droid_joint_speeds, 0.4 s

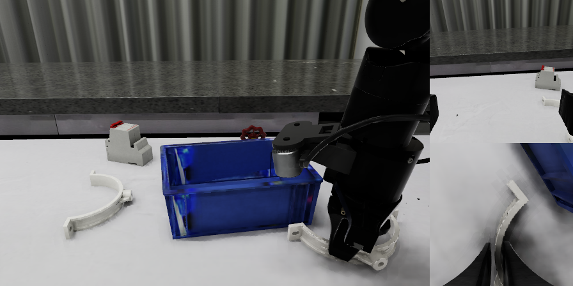R joints 29 99 -49 8 39 -41, 252 -155 21, 7 14 -99, 89 -45 0, 6. L joints -1 1 3 -5 7 6, 187 294 193, 100 -1 -9, -2 -100 -5, 100. Camera -11 -19 252, 92 -1 -38, -1 -100 -1

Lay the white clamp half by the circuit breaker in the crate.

[0.10, -0.28, -0.54, -0.06, 0.81, 0.36, 1.00, 0.00, 0.00, 0.00, 0.00, 0.00, 0.00, 0.00]
